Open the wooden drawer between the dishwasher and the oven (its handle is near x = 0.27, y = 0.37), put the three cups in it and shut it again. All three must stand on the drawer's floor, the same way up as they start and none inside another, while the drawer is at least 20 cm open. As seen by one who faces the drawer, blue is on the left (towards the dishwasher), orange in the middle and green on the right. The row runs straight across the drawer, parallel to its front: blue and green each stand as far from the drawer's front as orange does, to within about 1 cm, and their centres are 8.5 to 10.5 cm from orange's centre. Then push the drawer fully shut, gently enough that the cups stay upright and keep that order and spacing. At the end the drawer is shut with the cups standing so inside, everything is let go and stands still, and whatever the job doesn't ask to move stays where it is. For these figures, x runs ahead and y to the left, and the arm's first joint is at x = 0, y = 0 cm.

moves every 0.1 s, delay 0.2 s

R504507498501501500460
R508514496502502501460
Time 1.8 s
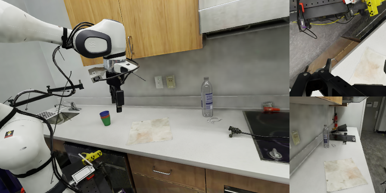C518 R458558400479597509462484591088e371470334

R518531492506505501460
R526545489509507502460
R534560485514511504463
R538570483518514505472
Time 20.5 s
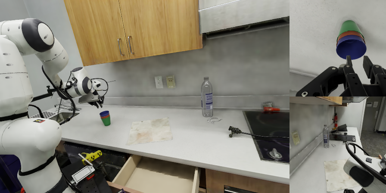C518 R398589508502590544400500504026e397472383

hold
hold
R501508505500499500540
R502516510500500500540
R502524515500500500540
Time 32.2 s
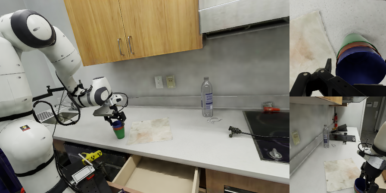C518 R436613464506599515407501536088e405471376

R500498504492501504500
R501501505495501503500
R501503505496501502500
R501505505497501502500
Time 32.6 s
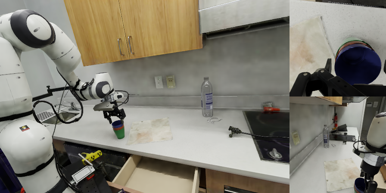C518 R435610463502600503406501535088e405470375

R501505505
R501505505
R501505505
R501504505
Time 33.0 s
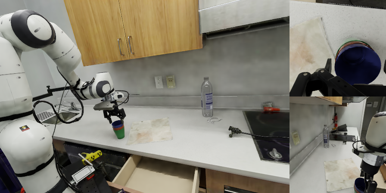C518 R435609463501600501406501535088e405470376

R501504506
R501503505
R501502503
R501501502
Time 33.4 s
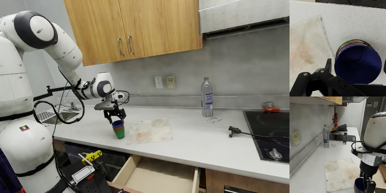C518 R436610464500600500406500535088e406471377

hold
hold
hold
hold
hold
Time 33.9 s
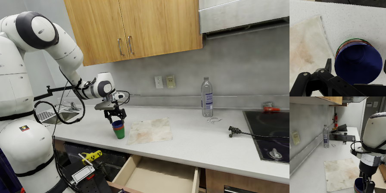C518 R436610464500600500406500535088e406471377

hold
hold
hold
hold
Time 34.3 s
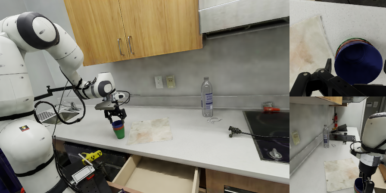C518 R436611464500600500406500535088e406472378

hold
R499500500500500500460
R499500500500500500460
R499500499500500500460
R500500499500500500460
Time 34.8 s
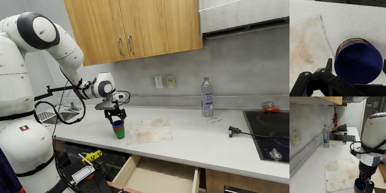C518 R436611465500600500406500535082e406472378

R500500499500500500460
R500500499500500500460
hold
hold
